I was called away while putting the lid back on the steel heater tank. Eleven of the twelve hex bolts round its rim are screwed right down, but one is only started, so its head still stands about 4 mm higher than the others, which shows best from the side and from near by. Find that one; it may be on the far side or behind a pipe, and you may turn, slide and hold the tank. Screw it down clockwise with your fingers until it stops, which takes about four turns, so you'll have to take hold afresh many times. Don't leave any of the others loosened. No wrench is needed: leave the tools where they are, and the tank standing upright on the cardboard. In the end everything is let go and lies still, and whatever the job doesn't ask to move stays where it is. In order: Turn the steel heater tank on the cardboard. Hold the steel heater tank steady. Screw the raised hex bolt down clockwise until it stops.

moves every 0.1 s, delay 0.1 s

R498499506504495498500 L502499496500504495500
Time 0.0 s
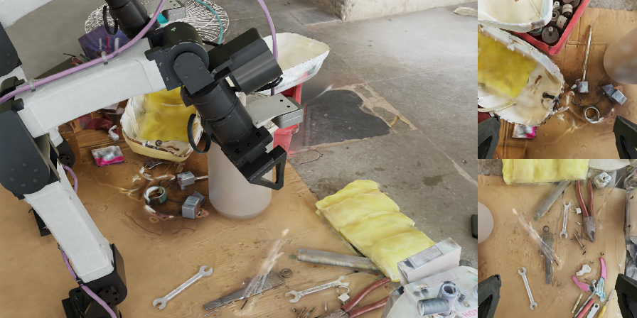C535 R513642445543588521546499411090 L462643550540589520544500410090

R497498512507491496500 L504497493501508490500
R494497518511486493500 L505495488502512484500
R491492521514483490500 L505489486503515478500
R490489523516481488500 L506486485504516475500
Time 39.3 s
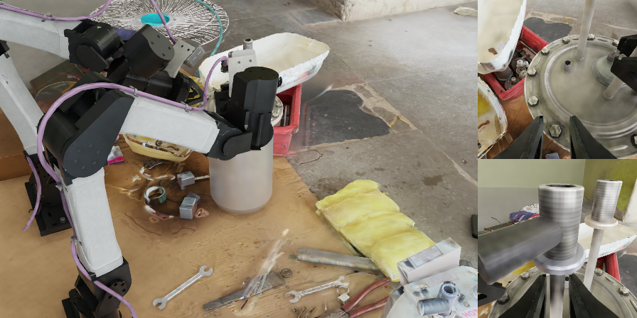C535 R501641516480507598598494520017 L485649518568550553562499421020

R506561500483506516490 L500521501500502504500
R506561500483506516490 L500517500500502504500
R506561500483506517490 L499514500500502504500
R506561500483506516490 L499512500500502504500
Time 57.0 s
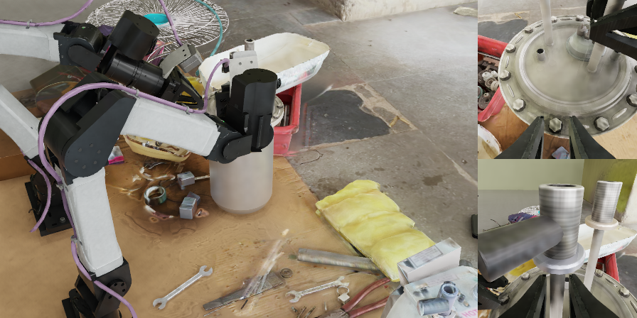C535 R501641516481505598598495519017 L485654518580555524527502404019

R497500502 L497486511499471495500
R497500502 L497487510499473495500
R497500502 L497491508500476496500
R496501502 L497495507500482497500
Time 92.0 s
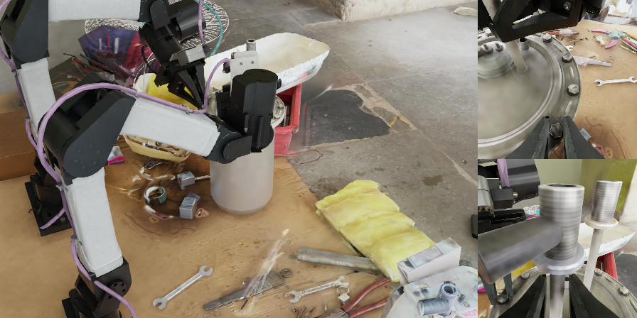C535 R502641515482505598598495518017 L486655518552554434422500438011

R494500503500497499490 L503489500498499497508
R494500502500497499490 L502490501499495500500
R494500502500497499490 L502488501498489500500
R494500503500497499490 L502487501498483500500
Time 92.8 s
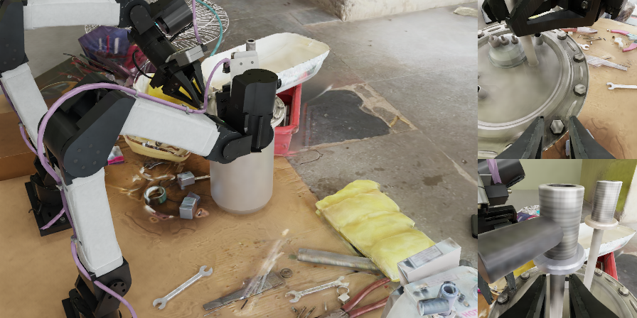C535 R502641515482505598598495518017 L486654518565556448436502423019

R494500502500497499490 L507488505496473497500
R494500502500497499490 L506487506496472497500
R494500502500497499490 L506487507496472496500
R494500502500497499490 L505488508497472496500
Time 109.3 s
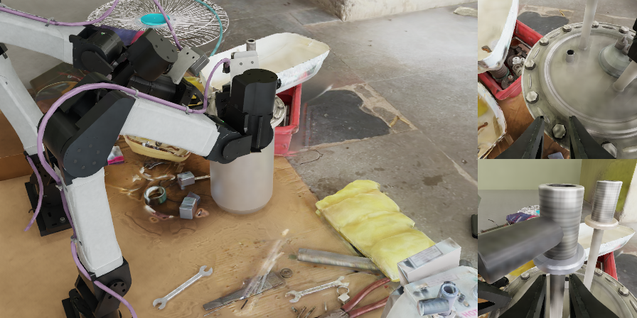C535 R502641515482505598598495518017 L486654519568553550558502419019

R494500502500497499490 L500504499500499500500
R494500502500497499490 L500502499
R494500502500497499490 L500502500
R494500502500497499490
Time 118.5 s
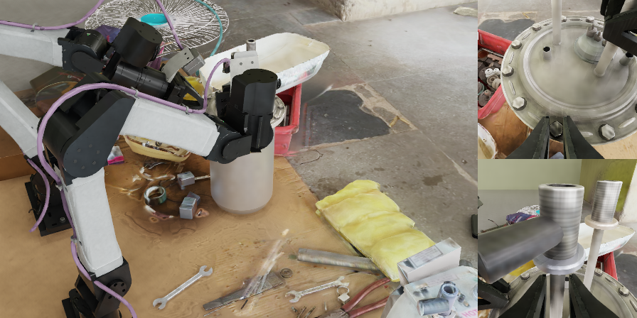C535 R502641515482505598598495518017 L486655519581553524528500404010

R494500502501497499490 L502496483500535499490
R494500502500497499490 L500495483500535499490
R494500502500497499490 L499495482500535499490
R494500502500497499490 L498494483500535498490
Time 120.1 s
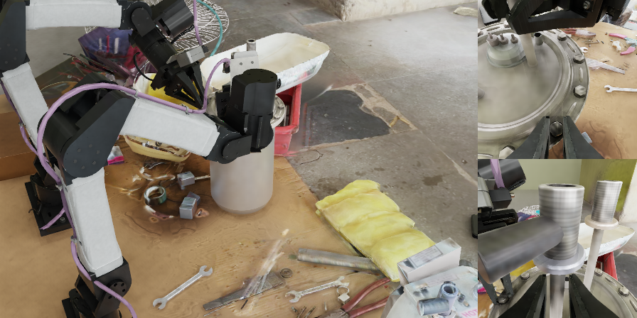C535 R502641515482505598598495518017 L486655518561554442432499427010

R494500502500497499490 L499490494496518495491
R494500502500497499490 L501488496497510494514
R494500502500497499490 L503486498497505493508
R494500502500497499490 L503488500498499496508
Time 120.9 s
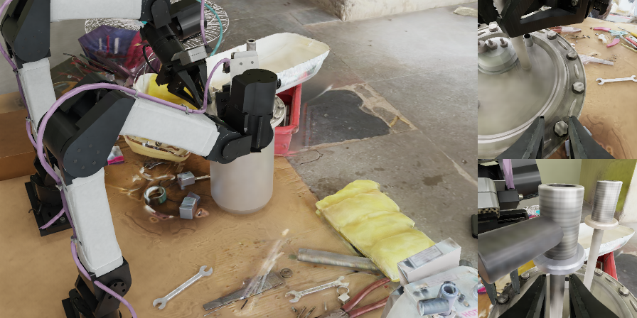C535 R502641515482505598598495518017 L487655519555556437425499434019

R494500502500497499490 L504485501498476497500
R494500502500497499490 L504486502497474497500
R494500502500497499490 L505486504497474496500
R494500502500497499490 L506486505497473496500
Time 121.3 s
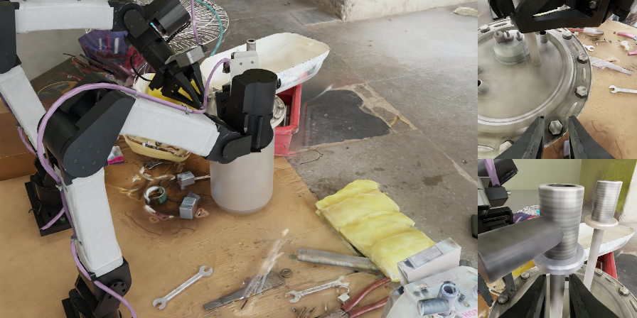C535 R502641515482505598598495518017 L486654518568556452442501419019

R494500502500497499490 L506487506497473496500
R494500502500497499490 L506487507497473496500
R494500502500497499490 L505487508498472495500
R494500502500497499490 L504488508498472495500
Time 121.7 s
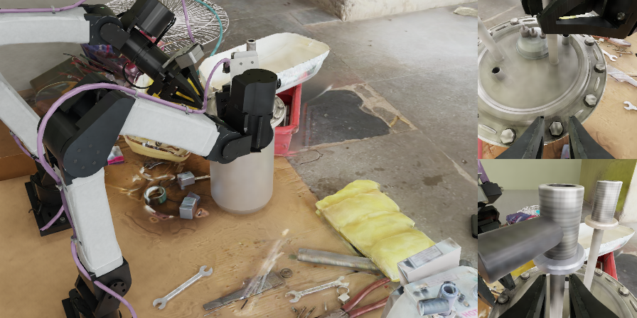C535 R502641515482505598598495518017 L486654518577556469462501408019

R494500502500497499490 L503488509498472495500
R494500502500497499490 L502487510498472495500
R494500502500497499490 L502487511499471495500
R494500502500497499490 L501488511499471495500
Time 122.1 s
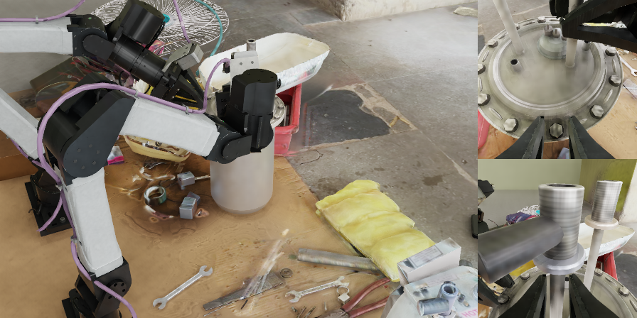C535 R502641515482505598598495518017 L486653518583555492489501401019

R494500502500497499490 L500489511498471495500
R494500502500497499490 L498491512498470497500
R494500502500497499490 L496493512499470499500
R494500502500497499490 L495492512499470498500
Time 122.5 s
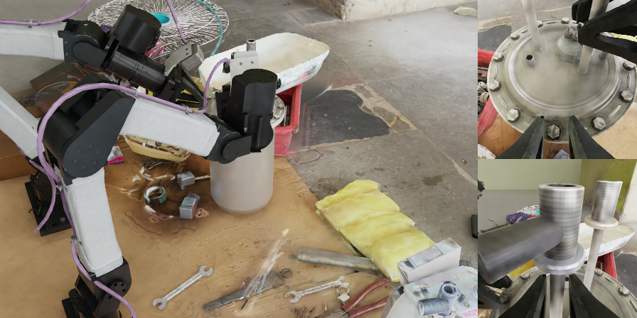C535 R502641515482505598598495518017 L486653518583554509510501401019

R494500502500497499490 L496491513499470498500
R494500502500497499490 L497487512499470496500
R494500502500497499490 L497485511500471495500
R494500502500497499490 L497487509500474495500
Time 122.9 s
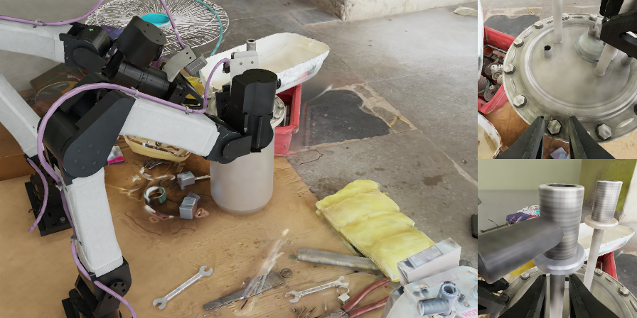C535 R502641515482505598598495518017 L486654518577555533538503407019

R494500502500497499490 L497490508500476496500
R494500502500497499490 L498493507499482497500
R494500502500497499490 L499496506499487497500
R494500502500497499490 L499497505499492497500
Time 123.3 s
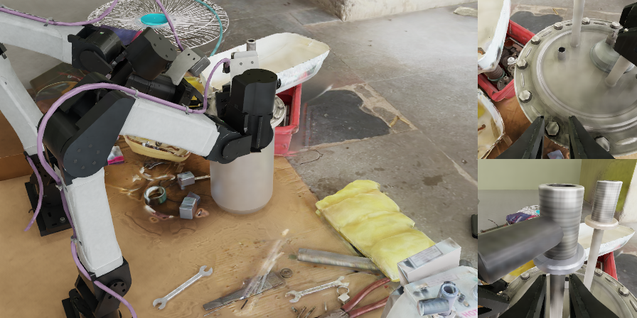C535 R502641515482505598598495518017 L486654518569554547555503417019

R494500502500497499490 L499496502500495498500
R494500502500497499490 L500499501
R494500502500497499490 L500502500
R494500502500497499490
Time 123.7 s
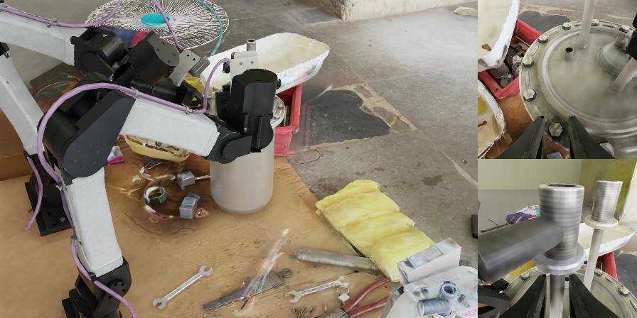C535 R502641515482505598598495518017 L486655519568553551559502420019

R494500502500497499490
R494500502500497499490
R494500502500497499490
R494500502500497499490
R494500502500497499490
R494500502500497499490
R494500502500497499490
R494500502500497499490
R494500502500497499490 L502500498498503500481
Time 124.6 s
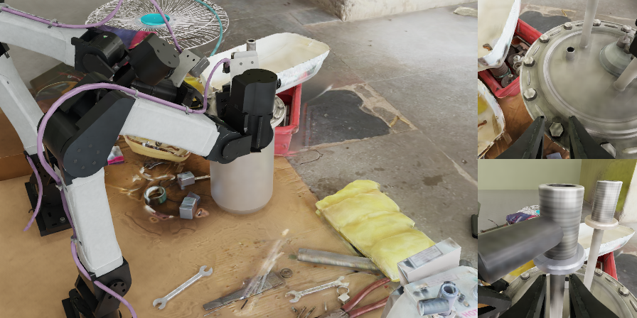C535 R502641515482505598598495518017 L486655519567553552560501420019

R494500502500497499490 L504499495497506499481
R494500502500497499490 L505499493497511499490
R494500502500497499490 L506499490497517499490
R494500502500497499490 L506498488498524499490
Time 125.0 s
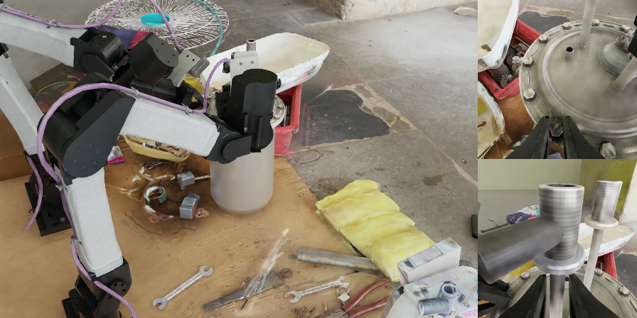C535 R502641515482505598598495518017 L486655519569553550558501418011

R494500502500497499490 L506497487498529499490
R494500502500497499490 L505497486499532499490
R494500502500497499490 L505496485499533498490
R494500502500497499490 L504495484499534498490
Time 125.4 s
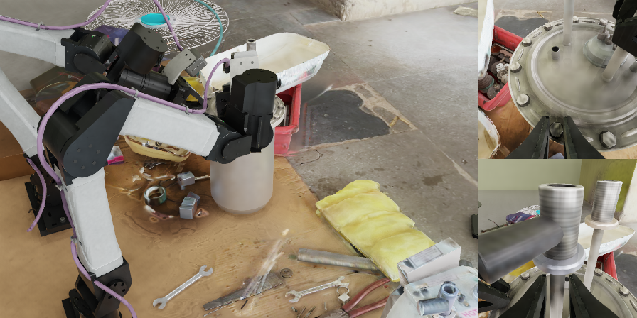C535 R502641515482505598598495518017 L486655519578553534540501408011

R494500502500497499490 L503494484499534497490
R494500502501497499490 L502495483499534498490
R494500502500497499490 L501496483499534499490
R494500502500497499490 L500496483499534499490
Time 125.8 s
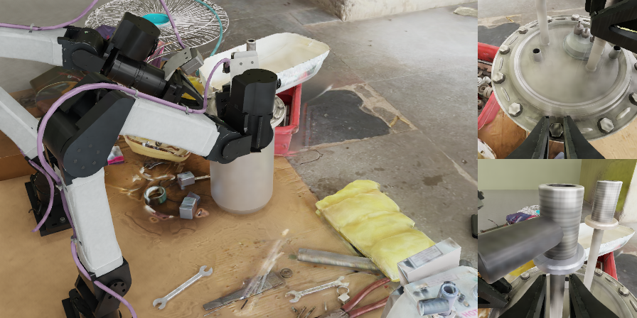C535 R502641515482505598598495518017 L486655519584553513515501401011

R494500502500497499490 L498495483499534499490
R494500502500497499490 L498494483499534499490
R494500502500497499490 L497494484499534498490
R494500502500497499490 L497493484499534498490
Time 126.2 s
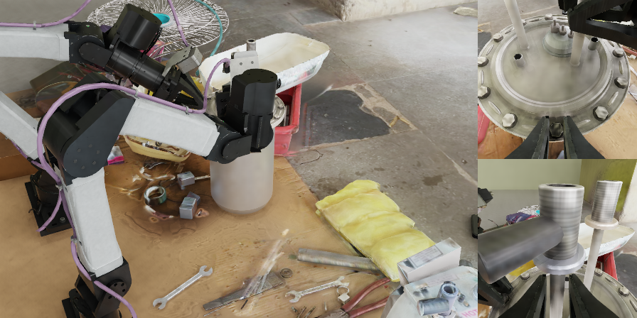C535 R502641515482505598598495518017 L486655519584553491490500401011

R494500502500497499490 L496492485499534497490
R494500502500497499490 L496492486499533497490
R494500502500497499490 L495491486499532496490
R494500502500497499490 L495490487499532495490
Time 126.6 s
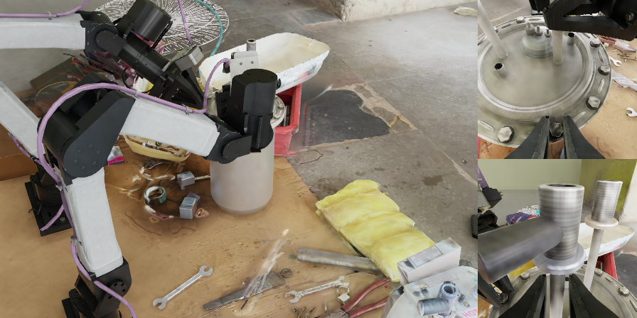C535 R502641515482505598598495518017 L486655518579554470464500407011

R494500502500497499490 L495490488499531495490
R494500502500497499490 L495489489498531494490
R494500502500497499490 L495489489498530494490
R494500502500497499490 L496489490498529494490
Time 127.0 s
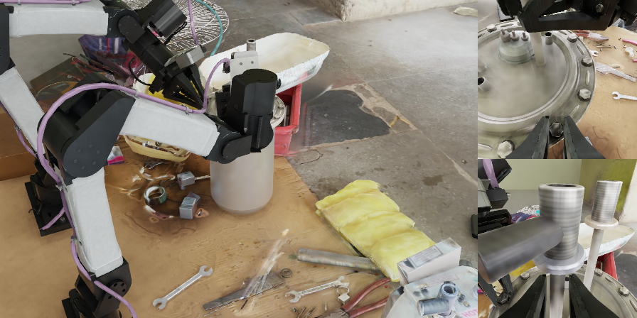C535 R502641515482505598598495518017 L486655518568554450441500419011

R494500502500497499490 L496489492497527494490
R494500502500497499490 L497489493497522495490
R494500502500496499490 L498490495496517496490
R494500502500496499490 L501488496497510495514
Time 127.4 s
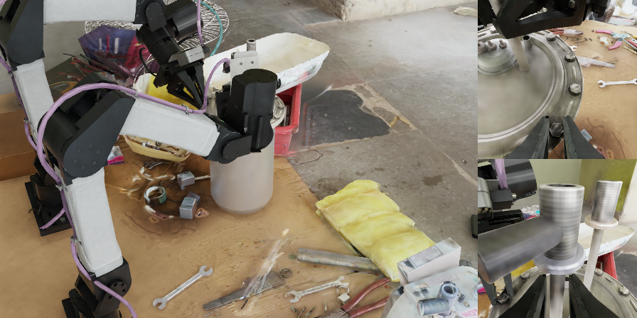C535 R502641515483505598598495518017 L486655518555554436424500435011

R494500502500496498490 L503487499498505495507
R494500502500496499490 L502488500499499497507
R494500502500497499490 L502490502499495499500
R494500502501497499490 L502488501499489500500
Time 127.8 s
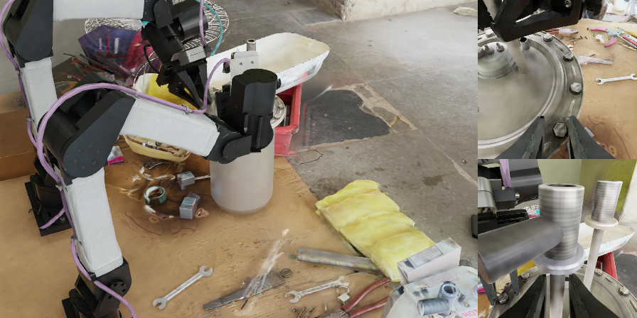C535 R502641515482505598598495518017 L487655519552554434421501439019

R494500502500497499490 L502486500498483500500
R494500502500497499490 L502486501499479498500
R494500502500497499490 L503486502498476497500
R494500502500497499490 L504487503497474497500
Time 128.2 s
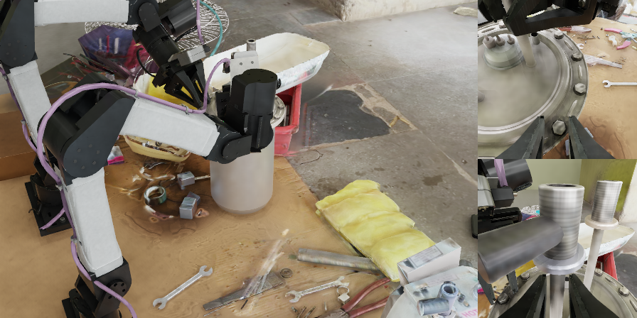C535 R502641515482505598598495518017 L486655519561556444432500427019

R494500502500497499490 L506487504496473496500
R494500502500497499490 L506486505497473496500
R494500502500497499490 L506486506497473496500
R494500502500497499490 L506486507498473495500
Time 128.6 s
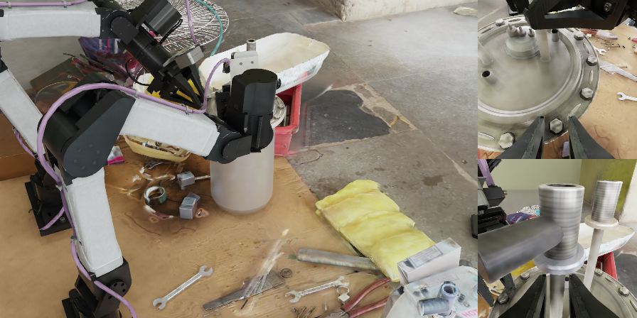C535 R502641515482505598598495518017 L486654519573556462453501412019

R494500502500497499490 L505487508498472495500
R494500502500497499490 L504487508498472495500
R494500502500497499490 L504486509498472495500
R494500502500497499490 L503487510498471495500
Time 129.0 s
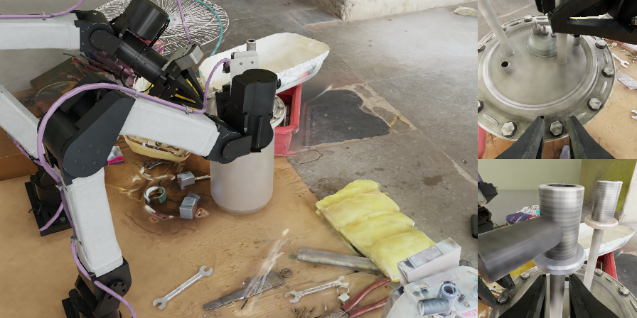C535 R502641515482505598598495518017 L486654518580556479473502404019

R494500502500497499490 L502488511498471495500
R494500502500497499490 L501488511498471495500
R494500502500497499490 L500488512498471495500
R494500502500497499490 L498490511498470496500
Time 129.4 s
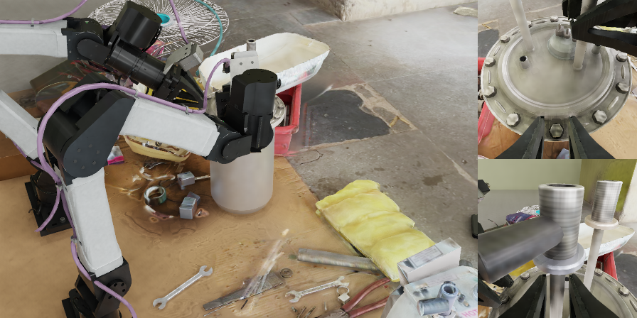C535 R502641515482505598598495518017 L486653519584555502501502400019

R494500502500497499490 L496493511499470498500
R494500502500497499490 L495492512499470498500
R494500502500497499490 L495492513499470498500
R494500502500497499490 L496490512499470497500
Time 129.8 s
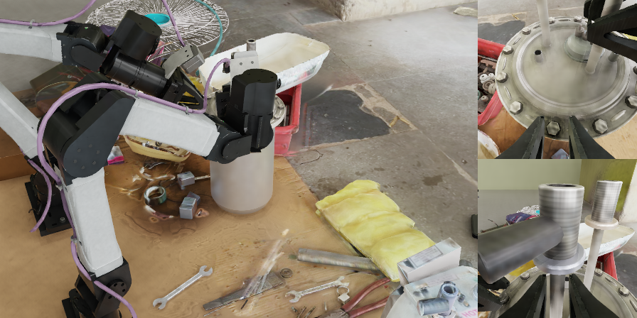C535 R502641515482505598598495518017 L486653518581555520522502403019

R494500502500497499490 L497486511499471495500
R494500502500497499490 L498486509499473495500
R494500502500497499490 L498489508499475496500
R494500502500497499490 L498493507499482497500
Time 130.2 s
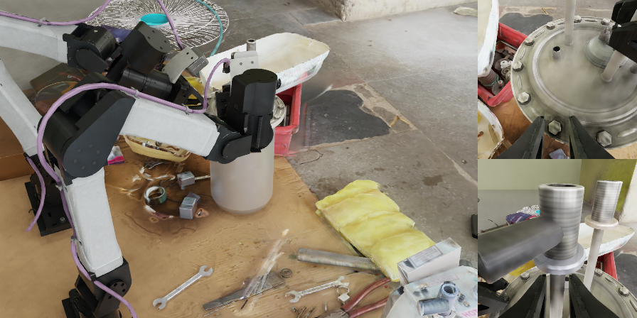C535 R502641515482505598598495518017 L486654518573555541548503412019

R494500502500497499490 L498496506500487497500
R494500502500497499490 L498497505500492497500
R494500502500497499490 L499497502500495497500
R494500502500497499490 L500500501
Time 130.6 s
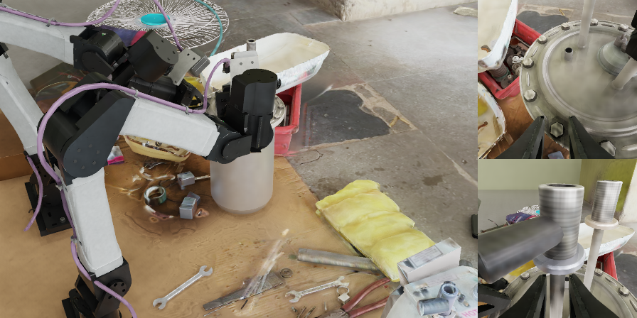C535 R502641515482505598598495518017 L486654519568554550558502418019

R494500502501497499490 L500503501499499499500
R494500502500497499490 L500504500
R494500502500497499490 L500503500
R494500502500497499490
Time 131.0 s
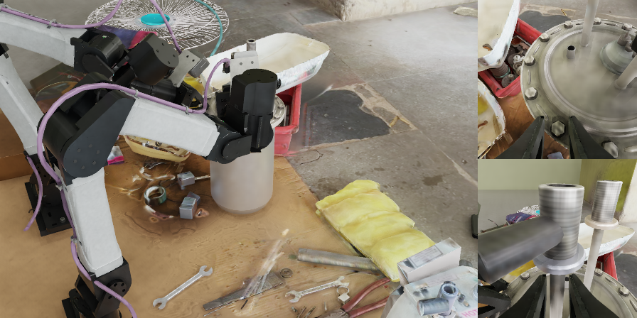C535 R502641515482505598598495518017 L486655519568553551559502420019

R494500502500497499490
R494500502500497499490
R494500502500497499490
R494500502500497499490
R494500502500497499490
R494500502500497499490
R494500502500497499490 L502499497498503500481
R494500502500497499490 L505498495497505499481
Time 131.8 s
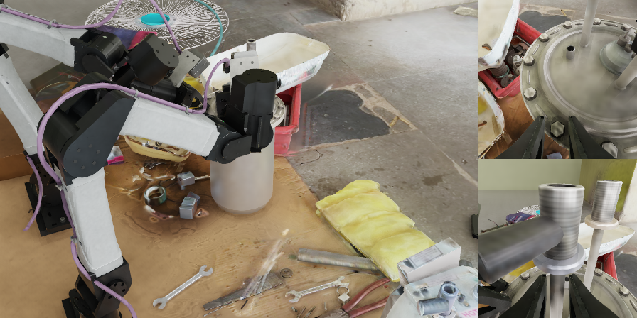C535 R502641515482505598598495518017 L486655519568553551559501419014

R494500502500497499490 L505498493497511499491
R494500502500497499490 L506497491498516499491
R494500502500497499490 L506497489499523499491
R494500502500497499490 L506496488499527499491
